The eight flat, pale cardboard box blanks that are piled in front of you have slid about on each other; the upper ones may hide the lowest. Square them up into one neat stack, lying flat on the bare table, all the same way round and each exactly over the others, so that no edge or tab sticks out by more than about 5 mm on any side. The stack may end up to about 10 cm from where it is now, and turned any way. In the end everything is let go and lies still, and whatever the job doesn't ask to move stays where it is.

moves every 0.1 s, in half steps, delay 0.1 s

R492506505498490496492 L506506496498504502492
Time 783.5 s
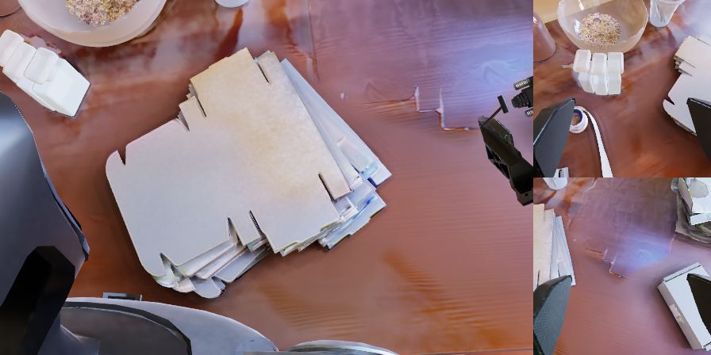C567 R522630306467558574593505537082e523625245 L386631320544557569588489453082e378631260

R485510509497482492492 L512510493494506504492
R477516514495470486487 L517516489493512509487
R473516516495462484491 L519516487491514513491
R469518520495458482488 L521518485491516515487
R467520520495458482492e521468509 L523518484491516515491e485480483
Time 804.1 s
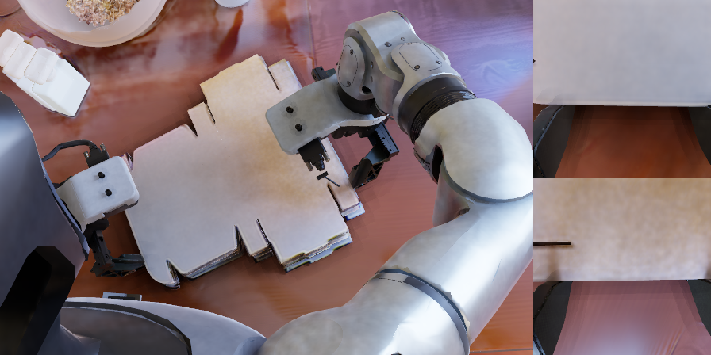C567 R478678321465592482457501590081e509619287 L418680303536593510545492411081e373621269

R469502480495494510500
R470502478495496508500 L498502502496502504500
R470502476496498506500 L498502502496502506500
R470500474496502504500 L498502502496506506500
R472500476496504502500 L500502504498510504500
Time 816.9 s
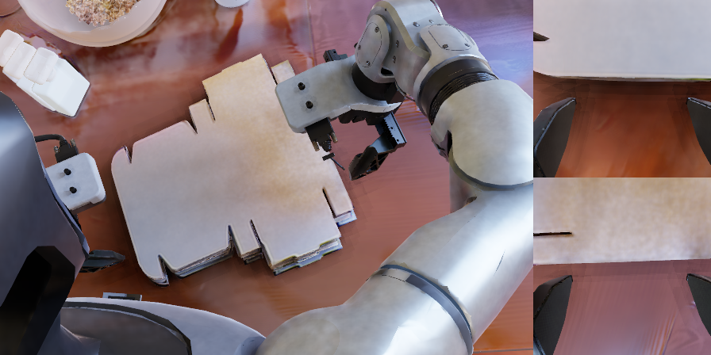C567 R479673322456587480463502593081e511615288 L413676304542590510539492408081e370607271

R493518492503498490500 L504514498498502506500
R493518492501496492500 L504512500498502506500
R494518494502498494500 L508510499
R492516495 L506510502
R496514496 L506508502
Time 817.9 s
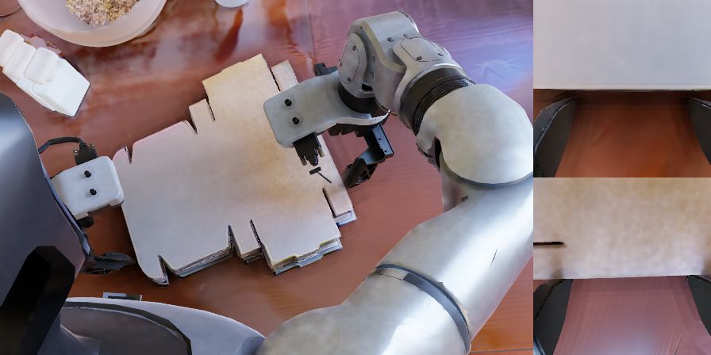C567 R477677321461590482463503593081e510616288 L414680303538592507538491408081e371612272

R500506496 L504500500
hold
hold
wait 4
R498500500 L504500502
R498500498 L508500503
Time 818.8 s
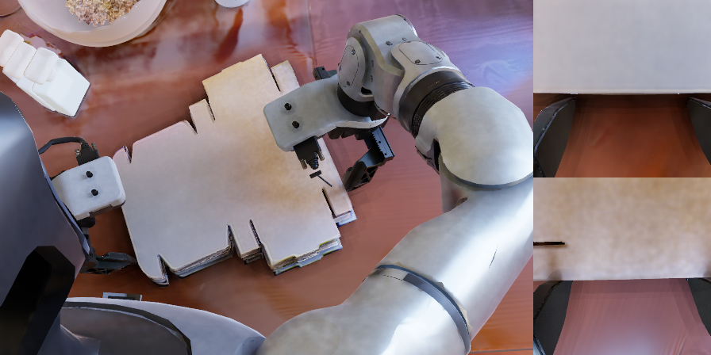C567 R477678321461590482463503593081e509616288 L415680303538592507537492408081e371612272

R494500498498498502500 L510500503500502498500
R490500497 L510498503
R490498497498498504500 L510496503502502496500
R488498495 L514496503502502494500
R486498495 L516494503504502494500
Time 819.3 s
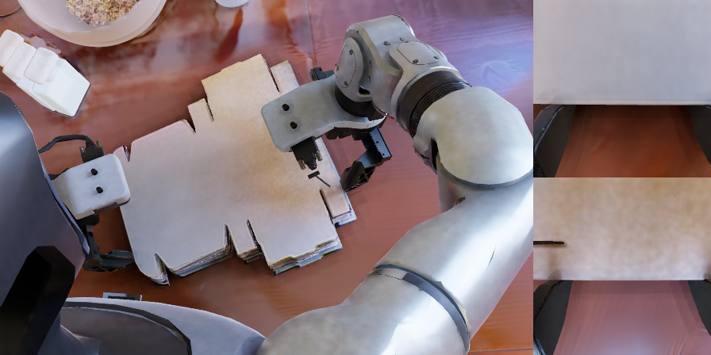C567 R476678321461590481462503592081e509616288 L416680304538592507537492407081e372613273

R486496493 L516494501504502494500
R487496491498498506500 L516494501502502494500
R487496491498496506500 L516492497502502494500
R487496491498496506500 L516492497500502494500
R487496491498496506500 L516492497502502494500
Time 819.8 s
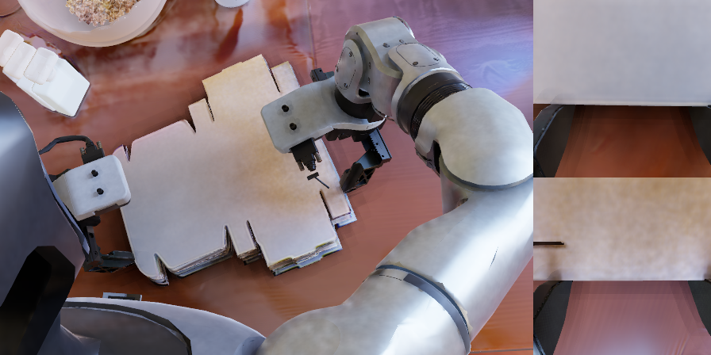C567 R476678320461590482462503593081e510616288 L416680304537592508537493407081e372613273

R488496493498496506500 L514492501502502494500
R486496493 L514492501502502494500
R488496495 L514492503502502494500
R488496495 L514492503502502494500
R488496495 L514492503502502494500
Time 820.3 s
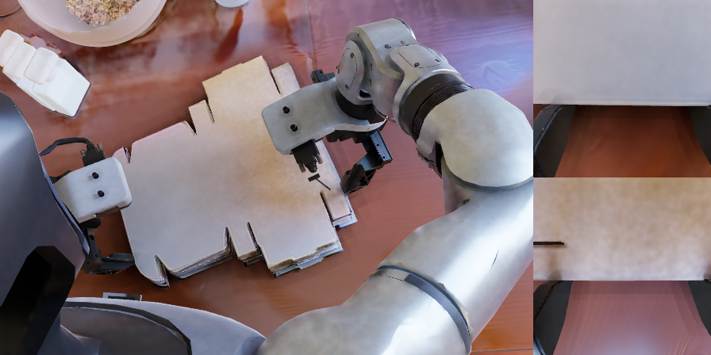C567 R476678320461590482462502592081e510616288 L416680303537592508537493407081e372613273

R488496495 L512494503502502494500
R488496497 L512494503502502494500
R488496497 L512494503502502494500
R488496497 L512494505504502496500
R490494497 L510492505504502496500
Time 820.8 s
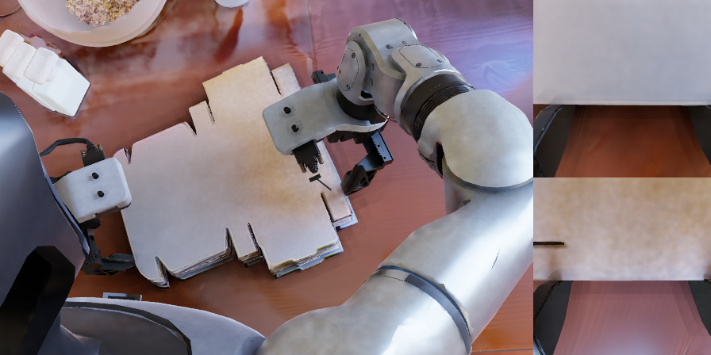C567 R477678320461590481462503593081e510616288 L416680303538592507537492407081e372613273

R488492499 L510490505
R488492497 L512490503
R490492497 L512492501
R488492495 L512492499
R488494495 L512494499
R486494497 L512494501
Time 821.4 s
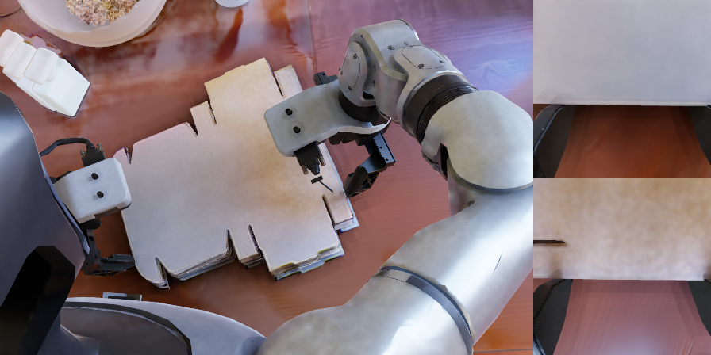C567 R477677319461590480462504592081e511616287 L417679303538592508536493407081e372613273

R486494499 L512496501
R486494499 L510496503
R486494499 L510496503
R486494499 L510496503
R486494499 L510496503
R486494499 L510496503
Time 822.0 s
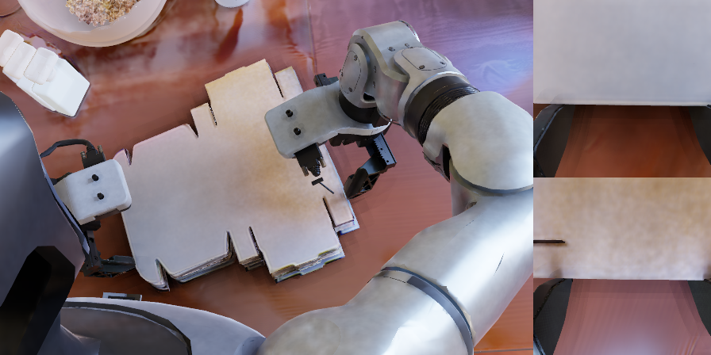C567 R477677318461590480462504592081e511616287 L417679302538592507536493407081e372613272

R486494499 L510496503
R486496499 L510500503
R486498499 L510502505
R492500501502500502500 L506502504
R500500502 L502502502502502498500
hold
R502498504502500500500 L500500500
R504500504502502498500 L496500500500500500500
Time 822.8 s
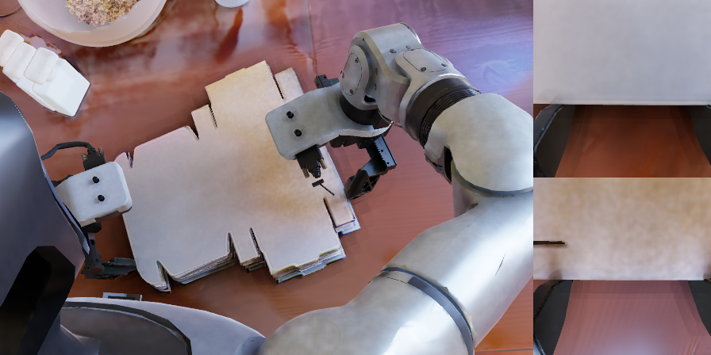C567 R477678318461590481462503593081e511616287 L417679302539592507536492407081e371613272

R508500505 L492502499
R508500505 L492502499
R508498505 L492500501
R508494505 L492496503
R506494504 L492498503
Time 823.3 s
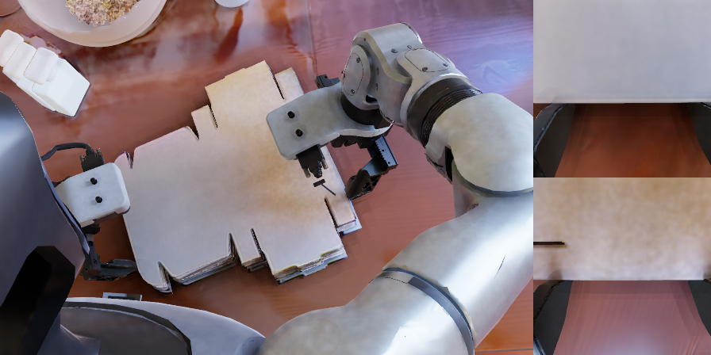C567 R478677318461590481462503592081e512616287 L417679302540591507536492407081e371612272

R506496506 L492500503
R507498508 L492502501
R507498508 L492502501
R507498508 L492502501
R505498508 L492504499
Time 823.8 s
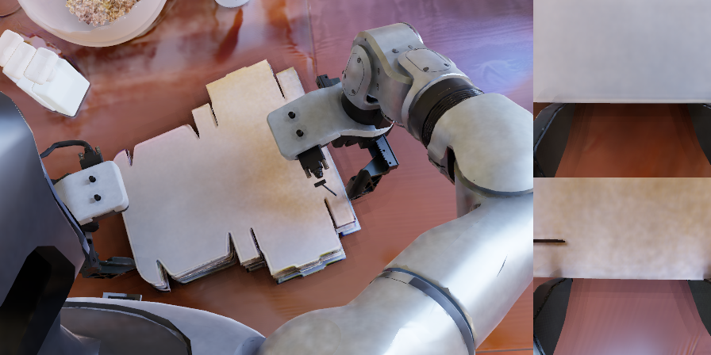C567 R478677318460590481462503592081e512616287 L417678302540591508535492407081e371612272

R507498508 L490504499
R506498506 L490504499
R504498506 L492504499
R504498504 L494504498
R504500502 L494504498
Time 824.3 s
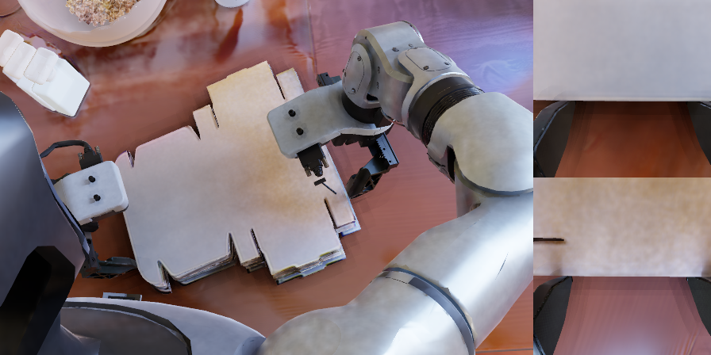C567 R478677319461590482463503593081e512615287 L417679302539592507536492407081e371612272

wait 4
R498500498 L502500502
R496500498 L504500502
R492500497 L508500503
R490500497 L512498503
R488498495500498504500 L514496503502502496500
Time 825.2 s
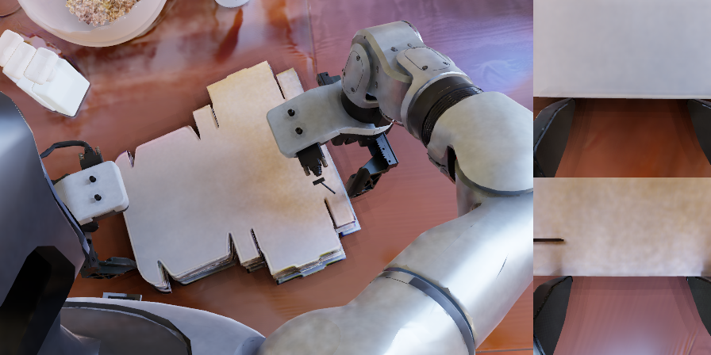C567 R478677318461590482463503593081e512615287 L417679303538592507536492407081e371612272

R486498495 L516494499502504494500
R486498495498498506500 L516494499502504494500
R488496495 L514492501502504496500
R490494495 L514492499
R489496493 L514492497
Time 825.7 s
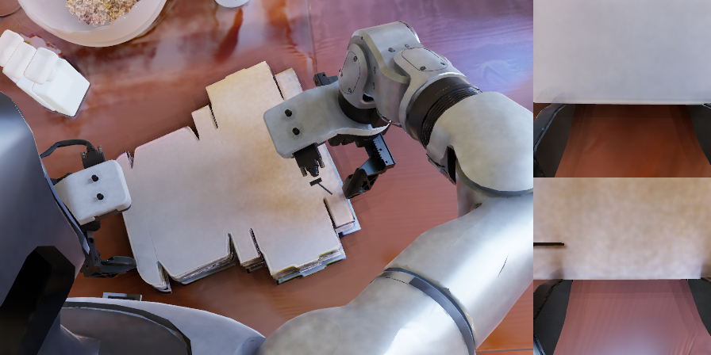C567 R477676318461590481463503593081e512615287 L417679302538592507536492407081e371613272

R489496491 L516492495502502494500
R489498491 L514494497
R489500493 L514492499502502494500
R490500495 L514492503
R490500495 L514494501
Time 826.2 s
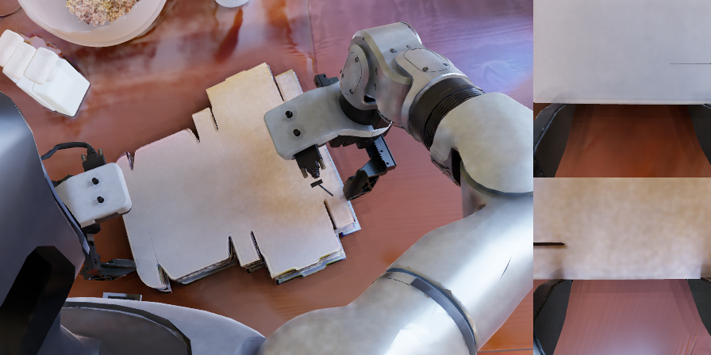C567 R477676318460590481463503593081e513615286 L417678302538592507535493407081e371612272

R490500495 L514494501
R490500497 L512494501
R490500497 L512494501
R490500497 L512494501
R492500497 L510496501
R492502497 L512498501
R494506496 L512500501
R498506500 L508500501
R504506502 L502502500
R504504502
R506504502 L496502498500500498500
R508504503500502498500 L492504499
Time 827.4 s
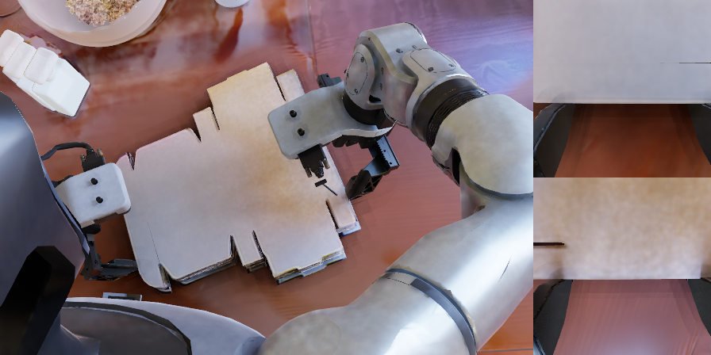C567 R478676318459589481462502593081e512616286 L417679302540591508535492407081e371612271

R508504503 L490504499
R506506502496502506500 L490504499504498494500
R506506502493502514500 L492504501505498486500
R508506501495502512500 L490504503505498490500
R508502501496502504500 L491502509
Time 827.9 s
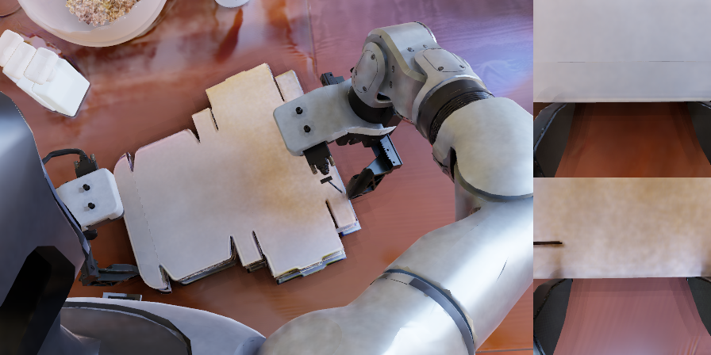C567 R478677318453586480463502593081e512617286 L418679301547588509535490407081e370611270

R508502499 L490502507
R508502499 L488504505
R506502500 L488504503
R506502500 L488504503
R506502500 L488504501
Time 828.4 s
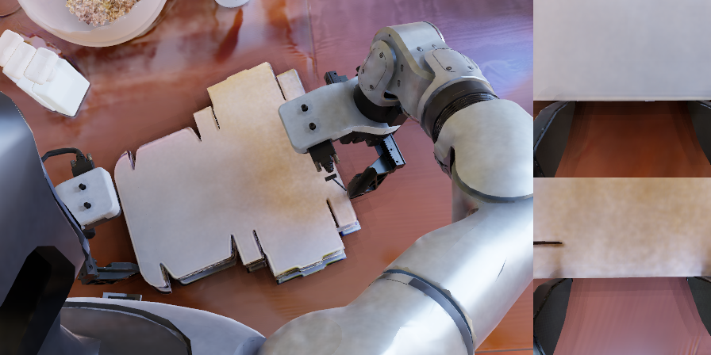C567 R478677318452585479463502593081e511617286 L418679301549587510535491407081e370610269

R506502500 L490504501
R506502502 L492504499
R504500502 L494504498
R504500502 L496502498
hold
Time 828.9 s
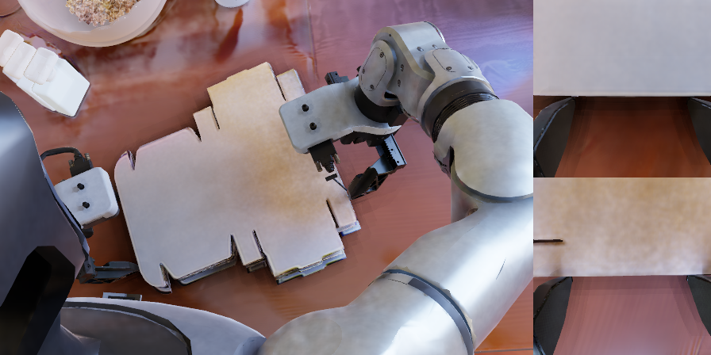C567 R478677318452585479464503593081e511617286 L417679301547587510536492407081e370610269

hold
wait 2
L504500500
R498500500 L508500501
R496498498500500502500 L512500501
R494498498 L516498501500502496500
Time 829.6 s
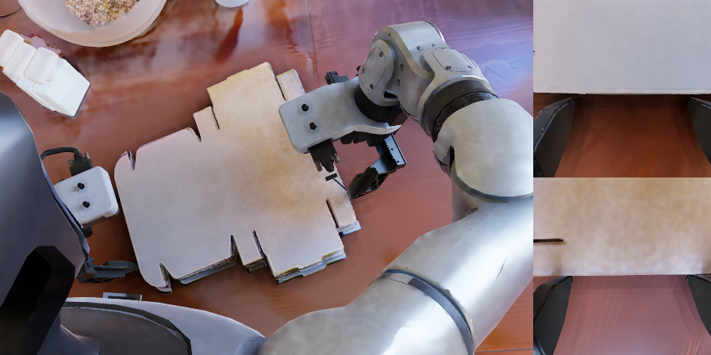C567 R478677318452585479463502593081e511617286 L417679302546588511536492407081e370610269

R490496497500498504500 L514496499500502494500
R488496497500498506500 L516494501501504492500
R488496497 L514492501502502494500
R490496497 L514492501502502494500
R491494493 L514492497
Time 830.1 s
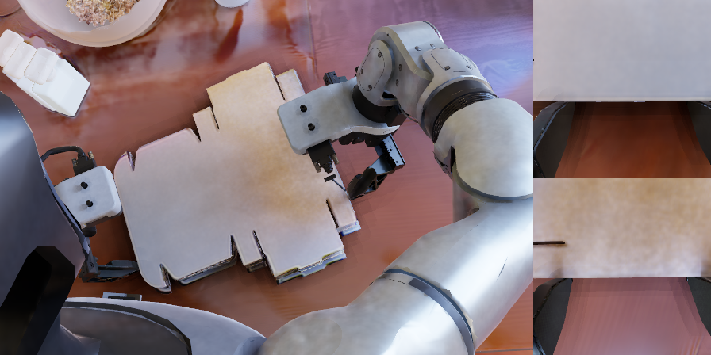C567 R478677318452585479463502593081e512617286 L418679302547588510535492407081e370611269

R491494489 L514492495
R491496491 L514492497
R490498495 L512492499
R488498497 L512492501
R488498497 L512492501
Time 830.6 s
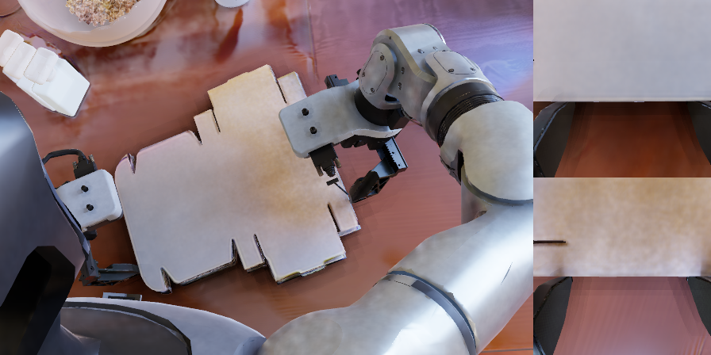C567 R478676317452585479462502593081e513617286 L418679301547587510535492407081e370611269

R488498497 L512492501
R488498497 L512492503
R490498499 L512494503
R490498499 L510494501
R490498499 L510494501
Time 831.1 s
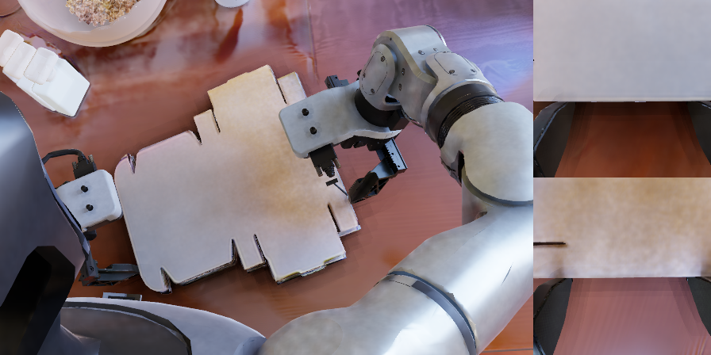C567 R478677317452585479463502593081e513617285 L418679301547588510535492407081e370610269

R492498499 L510496501
R492498499 L510496501
R492500499 L510498501
R492502497 L508498501
R494502498 L508500501
R496504498 L506502502
R500504500500500500500 L502504500500500500500
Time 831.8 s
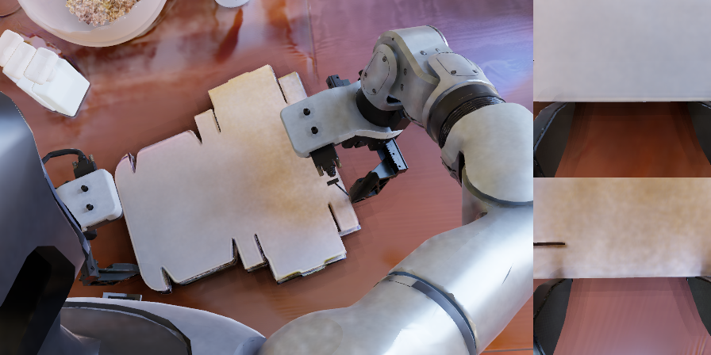C567 R479677317451585479463502593081e513617285 L418679301548587510535492407081e370610269

R502504500500500498500 L500504500
R506504502500500496500 L496504498500500502500
R508504501 L492504499
R512502503 L488502497
R516500505 L482500495
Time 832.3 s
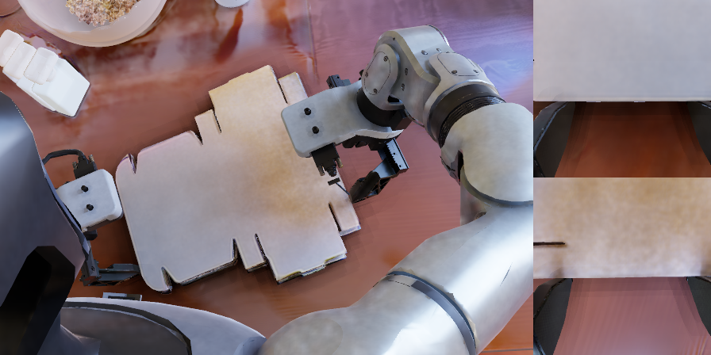C567 R479677317451585479463502593081e512617286 L418679301549587510535492407081e370609269

R527486516498502500500 L466490496
R538474530498502504500 L452480499500498502500
R547448541496504506500 L438460502500496500500
R553428543497504508500 L440440502502496496500
R549416537495506508500 L448430507504498496500
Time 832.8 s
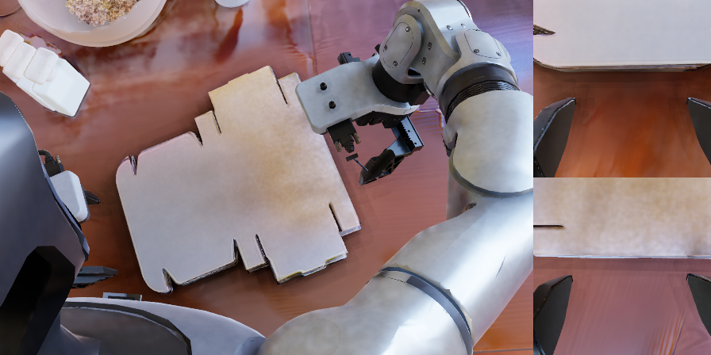C567 R483669323446581476461501592081e510615288 L409671299550586510534492406081e370597269

R542416529494506506500 L460426509504498494500
R529448518496506502500 L476456506502496494500
R523476509498506498500 L480486499498494500500
R518496503498506496500 L482506497496494504500
R514500503498506496500 L480510497496494506500
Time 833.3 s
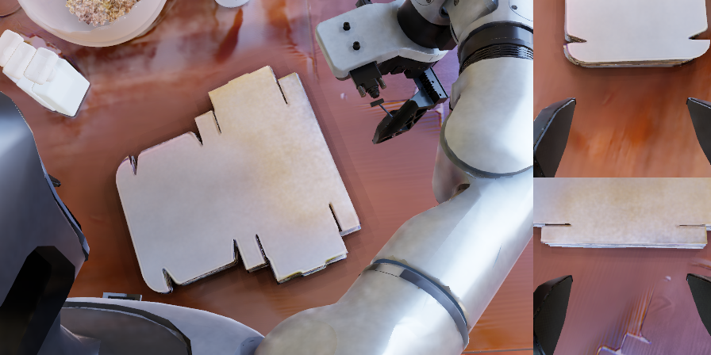C567 R487658326442578475461500592081e509612291 L407661301555582512532492406081e375582271

R514500503498506496500 L478510497497496508500
R512500503498504494500 L478510497497496508500
R512500503 L482510497497496508500
R510502501 L488506497
R506504498 L494504498
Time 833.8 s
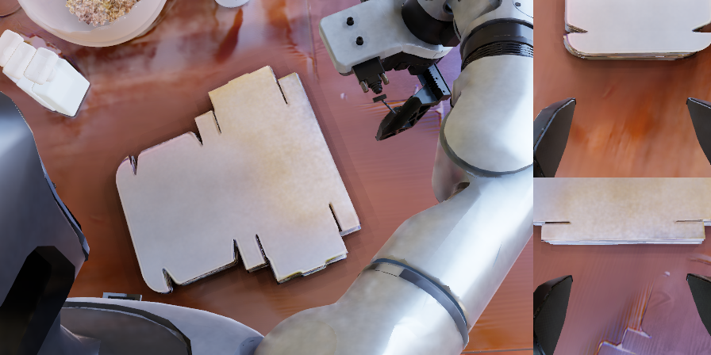C567 R488658327442578476463501593081e509611291 L405662300553584512534492406081e375582271

hold
hold
hold
hold
hold
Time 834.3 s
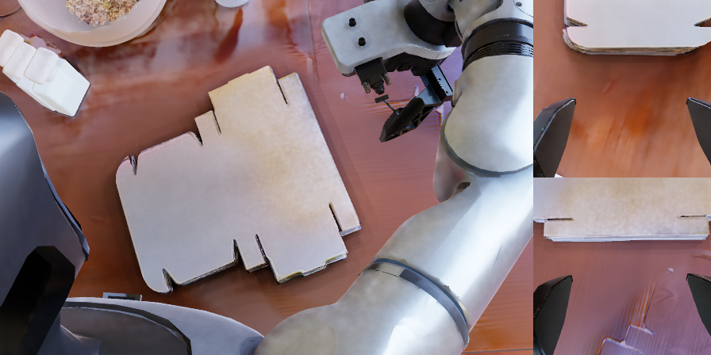C567 R489658326444579475463502593081e510612290 L405662300552585512535491407081e374585271

R488524493502500496500 L518520501
R473546486503500492500 L536538502500500502500
R465560480503500490500 L542548503500502506500
R465554484503500492500 L534544506501504508500
R471546488504500494500 L524538506501504510500
R479530491 L512524505501504508500
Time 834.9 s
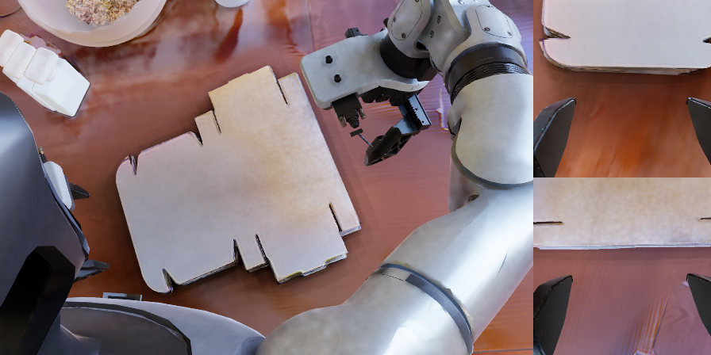C567 R483669323448583478463502593081e511614288 L413671301551585512537491408081e370597268

R483526491502498496500 L510520499501504508500
R486524493 L510518499500504506500
R486524493500500496500 L514518499
R490520495 L510518499
R492516497502500496500 L508514499
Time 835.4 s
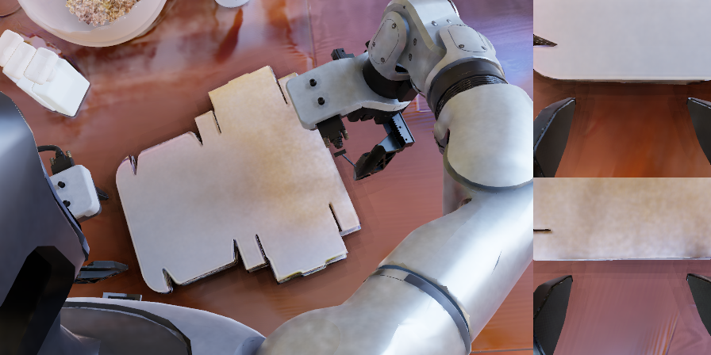C567 R480673322450584478463502593081e510616288 L415675301549587511536491407081e369606267

R492512497 L506510500
R492512497 L506508502
R492514497 L506508504
R492514497 L506510504
R496512496 L506508502
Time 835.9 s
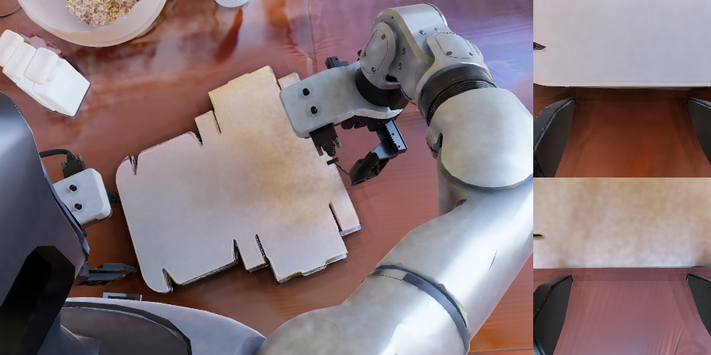C567 R479676322452585479463502593081e509617288 L416678301548587510536491407081e370609267

R496508496 L506502502
R498504498 L504500502
L504498502
L504498504
R496500498 L504496504
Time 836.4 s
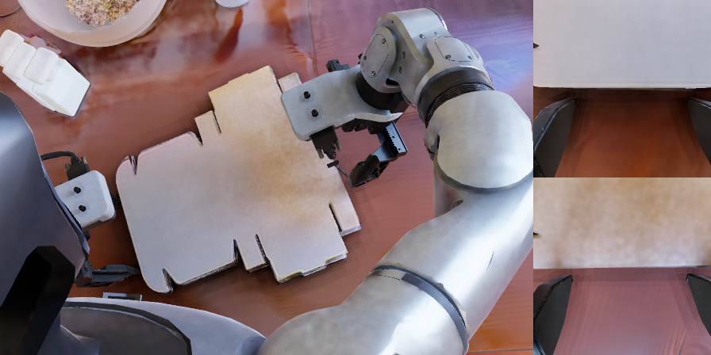C567 R479677321452585479463502593081e508617288 L416679301548587510536491407081e370611267

R496500498 L502498502
L502498500
hold
hold
hold
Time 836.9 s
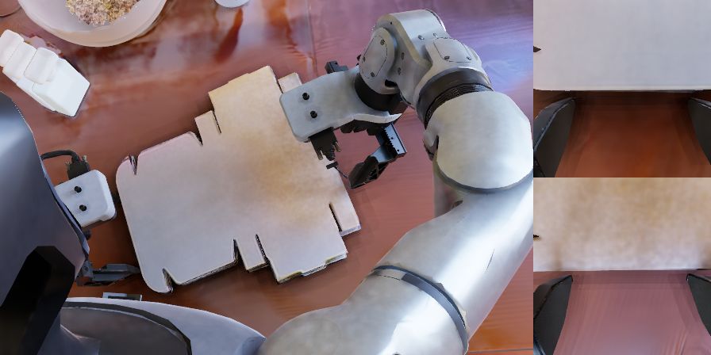C567 R478677321452585479463502593081e508618288 L416679301548587510535492407081e370611267

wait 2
R498500498 L504500502
R496502498 L508500503
R492500499 L510498505
R492500499500500502500 L512500501
R490498497 L512498499500500498500
